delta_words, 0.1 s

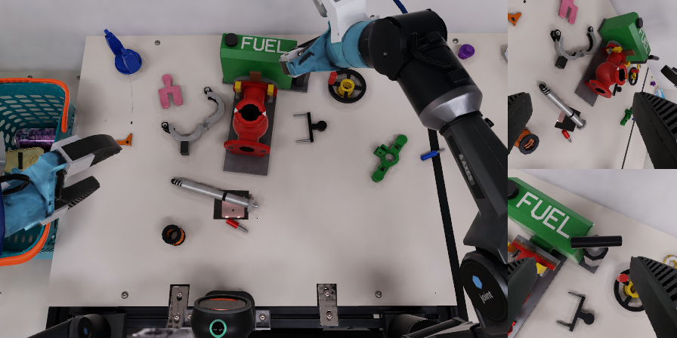R 103 526 371, -25 80 54, 90 -1 44, 82. L -233 503 152, 48 64 61, 58 -75 33, 93. Camera 709, -1 96 28, 100 1 0

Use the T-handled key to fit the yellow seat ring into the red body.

R right 8 down 5 away 12 tipaway 1 ccw 2 open 1 L right 0 open 1
